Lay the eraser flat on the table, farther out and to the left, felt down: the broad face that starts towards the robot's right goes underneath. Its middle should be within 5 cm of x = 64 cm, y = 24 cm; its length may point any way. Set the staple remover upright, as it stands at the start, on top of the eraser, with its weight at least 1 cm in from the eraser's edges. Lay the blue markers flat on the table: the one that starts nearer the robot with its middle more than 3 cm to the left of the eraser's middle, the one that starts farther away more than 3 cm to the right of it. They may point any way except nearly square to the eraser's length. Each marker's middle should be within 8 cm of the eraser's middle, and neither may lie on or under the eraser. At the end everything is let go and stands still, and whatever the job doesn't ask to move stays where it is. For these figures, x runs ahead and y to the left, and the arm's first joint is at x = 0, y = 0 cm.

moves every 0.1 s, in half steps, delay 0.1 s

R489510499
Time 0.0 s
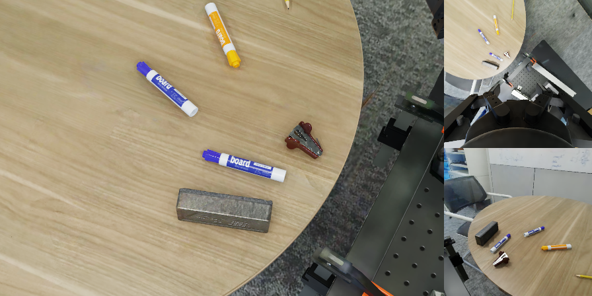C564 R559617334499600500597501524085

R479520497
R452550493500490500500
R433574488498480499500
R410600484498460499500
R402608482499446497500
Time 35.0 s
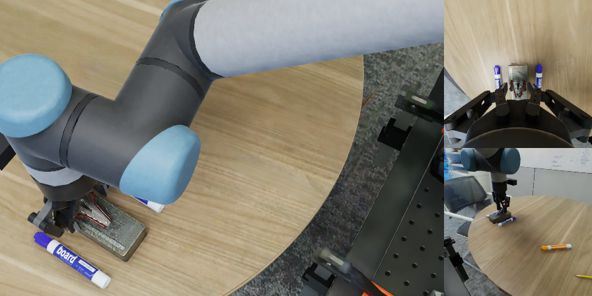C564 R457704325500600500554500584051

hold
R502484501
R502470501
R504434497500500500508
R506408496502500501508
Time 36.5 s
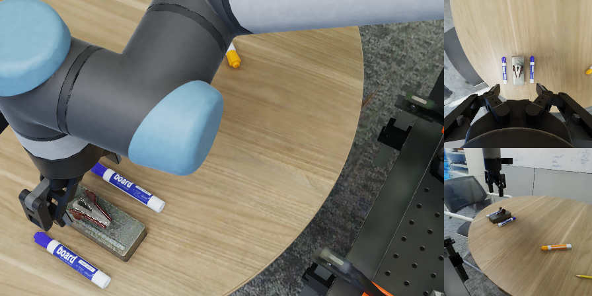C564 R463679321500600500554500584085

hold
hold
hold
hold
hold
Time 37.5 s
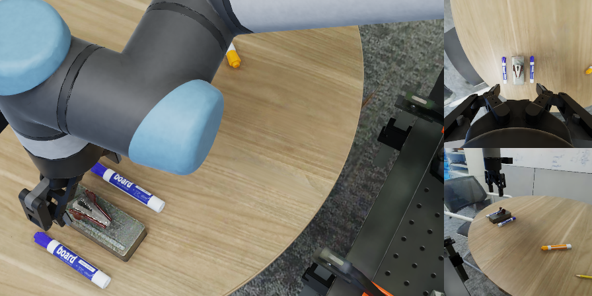C564 R463679321500600500554500584085

done
